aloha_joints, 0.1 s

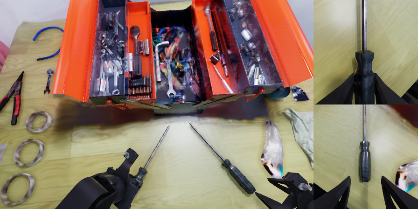R joints 0 59 46 -133 -39 -21 53, 245 -197 104, 40 32 -86, 63 -78 0, 51. L joints 7 -46 -46 118 57 18 -61, 254 156 40, 11 -43 -90, -48 -81 33, 30. Camera 289 93 556, 40 0 -92, 1 -100 0
[0.114, -0.806, -0.798, 2.064, 0.995, 0.306, -1.073, 0.30, -0.001, 1.036, 0.805, -2.326, -0.685, -0.368, 0.921, 0.51]

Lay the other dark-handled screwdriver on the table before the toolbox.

[0.107, -0.783, -0.811, 2.026, 0.996, 0.294, -1.052, 0.20, -0.001, 1.036, 0.805, -2.326, -0.685, -0.368, 0.921, 0.52]
